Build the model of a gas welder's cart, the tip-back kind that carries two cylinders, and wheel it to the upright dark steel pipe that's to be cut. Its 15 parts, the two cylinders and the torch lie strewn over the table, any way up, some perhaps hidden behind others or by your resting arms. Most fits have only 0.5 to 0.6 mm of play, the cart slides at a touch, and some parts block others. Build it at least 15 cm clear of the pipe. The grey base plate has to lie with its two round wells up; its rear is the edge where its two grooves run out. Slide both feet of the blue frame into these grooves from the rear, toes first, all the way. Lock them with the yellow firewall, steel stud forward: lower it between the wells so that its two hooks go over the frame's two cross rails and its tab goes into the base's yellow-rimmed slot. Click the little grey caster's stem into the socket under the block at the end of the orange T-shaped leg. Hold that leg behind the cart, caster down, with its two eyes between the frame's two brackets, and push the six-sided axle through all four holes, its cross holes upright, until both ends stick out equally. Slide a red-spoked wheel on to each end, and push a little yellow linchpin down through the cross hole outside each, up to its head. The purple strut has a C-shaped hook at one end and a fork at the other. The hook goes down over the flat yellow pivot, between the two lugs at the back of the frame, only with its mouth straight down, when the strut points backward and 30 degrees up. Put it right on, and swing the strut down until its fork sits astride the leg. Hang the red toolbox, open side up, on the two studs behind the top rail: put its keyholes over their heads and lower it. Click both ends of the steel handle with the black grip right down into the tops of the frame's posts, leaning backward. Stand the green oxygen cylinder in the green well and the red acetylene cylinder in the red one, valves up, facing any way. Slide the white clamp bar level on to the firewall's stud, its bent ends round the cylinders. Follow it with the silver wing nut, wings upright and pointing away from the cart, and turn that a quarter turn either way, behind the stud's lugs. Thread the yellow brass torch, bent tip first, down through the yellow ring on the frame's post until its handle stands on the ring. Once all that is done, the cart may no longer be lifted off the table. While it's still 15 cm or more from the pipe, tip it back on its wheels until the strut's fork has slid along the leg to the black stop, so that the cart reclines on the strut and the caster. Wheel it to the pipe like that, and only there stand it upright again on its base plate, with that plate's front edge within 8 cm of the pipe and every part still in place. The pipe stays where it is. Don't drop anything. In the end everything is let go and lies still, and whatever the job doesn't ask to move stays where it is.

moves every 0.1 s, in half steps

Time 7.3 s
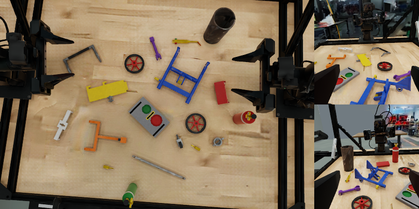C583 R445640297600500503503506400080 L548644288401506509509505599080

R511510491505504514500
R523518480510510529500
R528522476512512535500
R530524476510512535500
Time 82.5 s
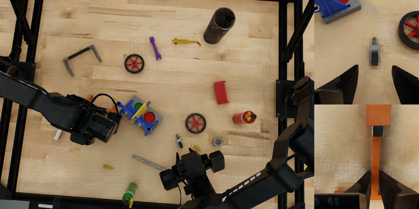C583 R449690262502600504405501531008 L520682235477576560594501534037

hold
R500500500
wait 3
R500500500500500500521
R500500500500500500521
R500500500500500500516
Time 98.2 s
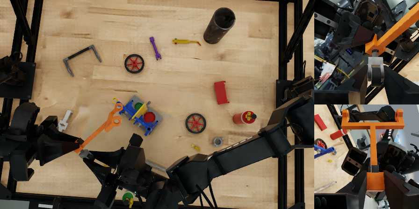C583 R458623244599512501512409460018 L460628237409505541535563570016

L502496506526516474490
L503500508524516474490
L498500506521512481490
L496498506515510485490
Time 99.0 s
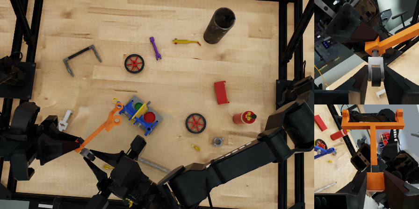C583 R458623244599512501512409460018 L460628237415512551551542575016

hold
hold
L498498504
L502498500493498509490
L506498498487494515490
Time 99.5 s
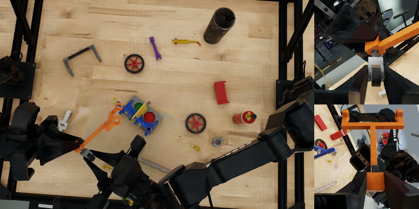C583 R458623245599513501512409460018 L460628237414510550548546574016

L506500498487492515490
L500498502496500502490
L496496504507506491490
L496496504507504491490
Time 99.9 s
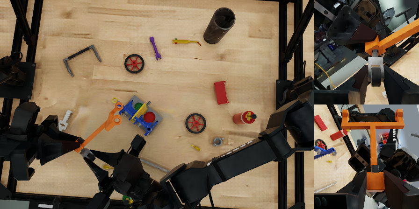C583 R458623245599512501512409460018 L461628237414510549548547574016

L496496504493496509490
L496498506479488521490
L496496504474486528490
L494494502474486528490
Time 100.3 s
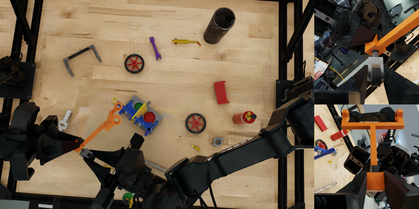C583 R458623245599512501512409460018 L460628237410506543538560571016

L496494502494498506490
L500494506515510485490
L501492510524514474490
L501498512526514474490
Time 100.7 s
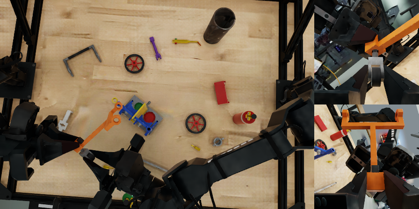C583 R458623245599512501512409461018 L460628237412509547544552573016

L497496508521512481490
L494494506515510487490
L493494509496500504490
L493494509481490519490
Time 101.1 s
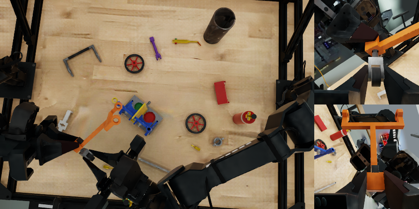C583 R458623245599512501512409461018 L460628237414510550548546575016

L493492513485492517490
L500500500500500500490
L500500500500500500490
L498496502
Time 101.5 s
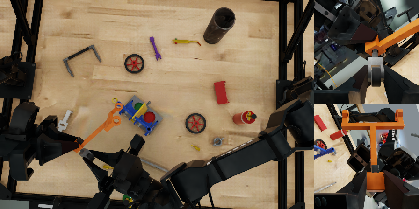C583 R458623244599512501512409461018 L460628237412509547545551574016

L496498504
L496498506
L498498504
L500498502498498498490
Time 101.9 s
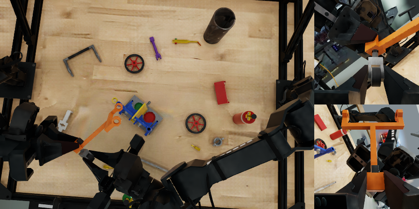C583 R458623244599512501512409461018 L460628237412509547544552573016

L504498500496496496490
L506498498496496496490
L506500498491490489490
L508496497487486481490
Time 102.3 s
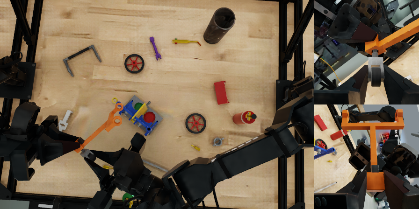C583 R458623244599513501512409460018 L461628237411514543544552574016

L506494498487488485490
L506496498489488485490
L508496495487484479490
L506498498489488485490
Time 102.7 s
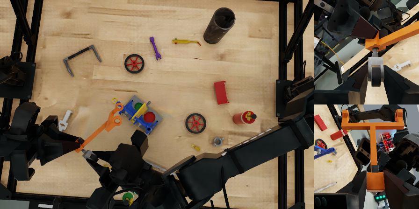C583 R458623244599513501512409460018 L462628236410530533544553573016

L502498500496496494490
hold
hold
hold
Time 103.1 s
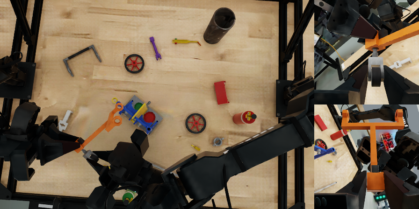C583 R458623244599513501512409460018 L462627236411533530544553572016

hold
L498500500
L498504500502500500490
L496500504506502496490
L494498506509504491490
L494498506507504491490
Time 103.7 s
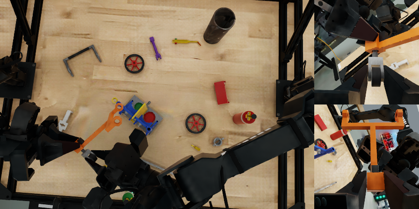C583 R458623244599513501512409460018 L462627237412535533547549573016

L494500506494496504490
L496502504481488519490
L496502502476484526490
L496500500474486526490
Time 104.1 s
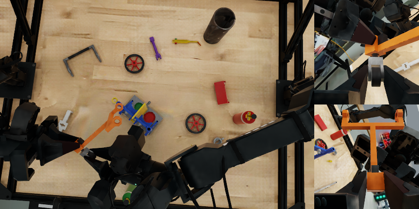C583 R458623244599513501512409460018 L461627238406527523535562570016

L498498500494498504490
L502498500515508483490
L504498502526514472490
L504502502526514474490
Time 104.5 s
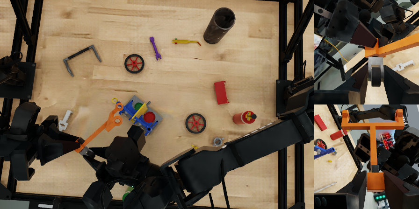C583 R458623244599513501512409460018 L461626238410532528542555572016

L500502502521512479490
L496500500515510485490
L494498502498500502490
L494498504481488519490
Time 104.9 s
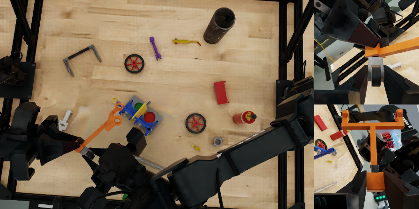C583 R458623244599512501512409460018 L460626238413536535549546574016

L494498504485490515490
L496500504494496504490
L500500500
L500500500
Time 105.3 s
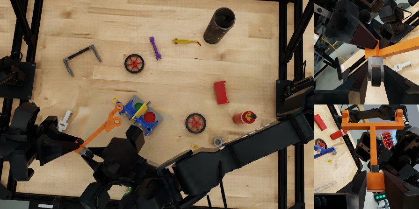C583 R458623244599513501512409460018 L460626238411534530544552573016

hold
hold
hold
hold
L498500500500500500514
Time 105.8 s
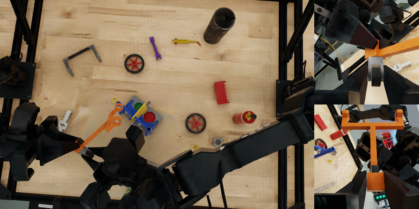C583 R458623244599513501512409460018 L460626238411534530544552573016

L498500500500500500513
L500500502500500500511
hold
hold
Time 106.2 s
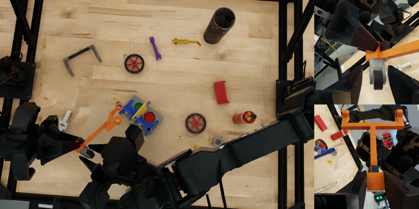C583 R458623245599513501512409460018 L460626239411533530544553573027

hold
hold
L518494495
L537488487
L555504476502498494500
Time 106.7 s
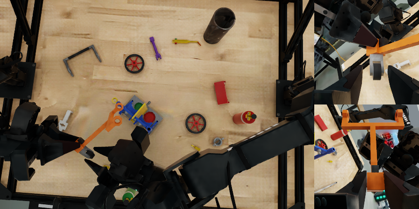C583 R458623244599513501512409460018 L465625237411534530544552573027

L560522474505498490500
L547524481505498490500
L541534481505498488500
L545544481507498485500
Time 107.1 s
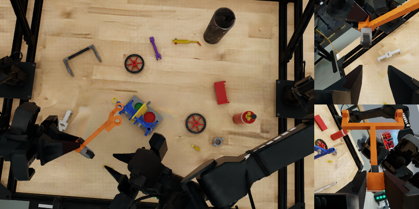C583 R458623244599513501512409460018 L473629234413539530546547575027

L551552477509496483500
L533536484505496490500
R503512492504500506490 L533534484503496490500
R507520483509500509490 L541542481505496488500
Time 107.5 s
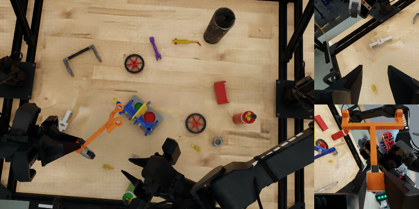C583 R458624244599513501513410459018 L481637230416545529548540578027

R511526481511502513490 L550552475509494485500
R507520487509502509490 L533536486505496490500
R507524483509502511490 L533532486505498490500
R508532477513502515490 L541542481507496487500
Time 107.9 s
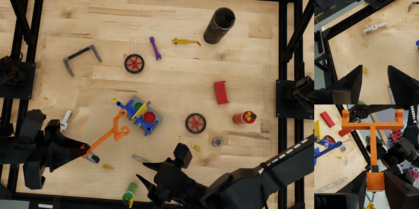C583 R460629240597523502521415452018 L490646226419551529549531582027

R510540473515502519490 L552552474507494485500
R505528482511500513490 L533536486503496490500
R505526482509500511490 L533532486505496490500
R505532478511502515490 L543540483507494487500
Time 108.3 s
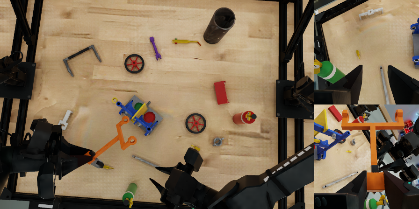C583 R461634237595531503528420447018 L497652223422556529549525584027

R506540476515502519490 L554552474509492485500
R505528484511500513490 L535534484503496492500
R503526484509500513490 L533532484503496492500
R501532482511500517490 L543542481505494488500
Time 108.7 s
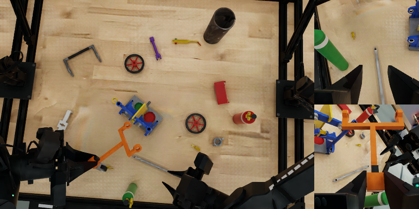C583 R462641232590542506537430439018 L507661219426561528546517587027

R503538480513500519490 L554550474507492485500
R501526486509500513490 L535534486505496490500
R499526488511498513490 L535534488507496489500
R499530486513498515490 L543540481507494487500
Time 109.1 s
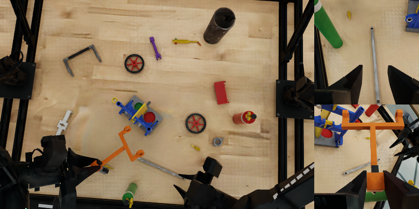C583 R462646230586550510543437435018 L513667216429565528545510589027

R501536484513498519490 L554550474507492485500
R499524488507498514490 L535532486505496492500
R497530492511496517490 L531536488505496492500
R497542490518494523490 L539544483507494489500
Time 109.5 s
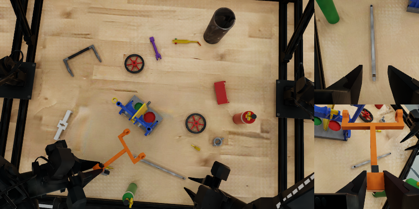C583 R462654227578560517553450431018 L523676212434569528541502591027

R497532492513496517490 L531534488505494492500
R496530500517494519490 L502524500
R496536500520490523490 L479524511
R494544506524488526490 L485518509
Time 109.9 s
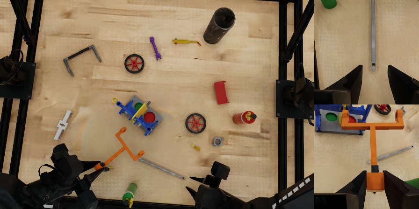C583 R461659227569567528561466429018 L524681211435571528540500592027

R495542512524486526490 L496508502
R497536518526484524490
R496534524526484524490
R502528528521488519490
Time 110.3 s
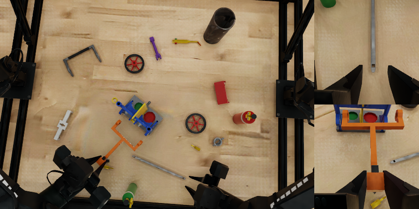C583 R461667231552571548574491433018 L523682212435571528539500592027

R506522526515492513490
R509518521509494507490
R507516516506494506490
R507512512504496504490
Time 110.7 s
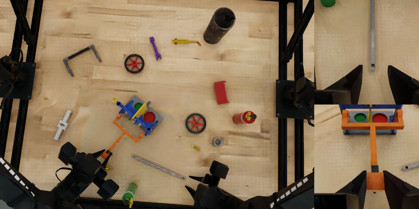C583 R462671234546571554577499436018 L523682212435571528539499592027

R507508510
R505508508
R505508508
R505506508
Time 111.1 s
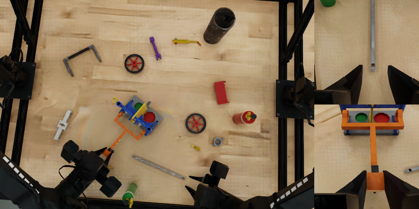C583 R463672236545571555577500437018 L523682212435571528539499592027

R507506508
R505506508
R502502504
hold
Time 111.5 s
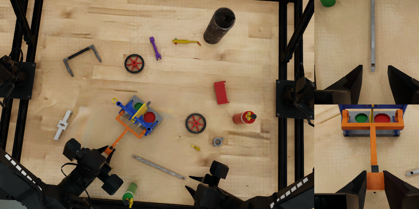C583 R464673237545571555577500437018 L523682212435571528539499592028

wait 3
R500504500
R500508500
R500508500
R500510500
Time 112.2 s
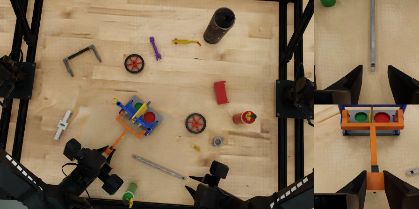C583 R464674237545571555577500437018 L523682212435571528539499592028

R500510500
R500512502
R500508500
R500508500
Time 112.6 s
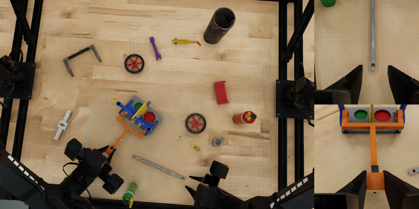C583 R464676237545571555577500437018 L523682212435571528539499592028

R500510500
R500512500
R500510500
R500508500
